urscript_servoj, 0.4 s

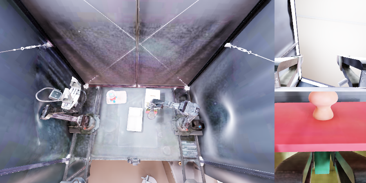R joints -26 8 28 -1 53 -110, 162 -159 45, 0 -2 -100, 11 99 -2, 15. L joints 0 -45 20 -16 -52 4, 62 313 752, 25 -22 94, -96 7 27, 64. Camera -202 0 1256, 42 -1 -91, 1 -100 1
servoj([-0.4623, 0.1452, 0.4941, -0.0089, 0.9211, -1.9179]) # right
rq_move(193) # right
servoj([-0.0004, -0.7907, 0.3448, -0.2797, -0.9133, 0.0778]) # left
rq_move(0) # left

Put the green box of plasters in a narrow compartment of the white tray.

servoj([-0.4565, 0.1036, 0.4683, -0.0082, 0.9900, -1.9127]) # right
rq_move(218) # right
